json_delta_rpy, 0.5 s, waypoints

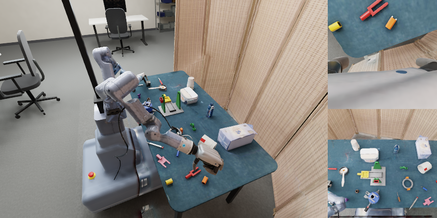R 359 -647 216, 0 0 -100, 94 -33 0, 103, tips -14 79 134, -22 169 132, -28 82 82, -48 88 81, -64 89 70. L 341 484 42, 50 -4 -87, 26 96 11, 76, tips -16 90 124, -3 155 136, 8 89 66, 27 85 67, 45 85 61. Camera 66 -923 873, 24 73 -65, 95 -32 -1

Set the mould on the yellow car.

{"right": {"position": {"x": 0.1, "y": 0.0, "z": 0.2}}, "left": {"position": {"x": 8.1, "y": -1.8, "z": -13.3}, "rotation": {"roll": -0.4, "pitch": 0.1, "yaw": -0.4}, "grip": 0.72, "thumb": {"thumb_x": 0.0, "thumb_y": -0.1, "thumb_z": 0.0}, "index": {"index_x": 0.0, "index_y": 0.1, "index_z": 0.0}}}
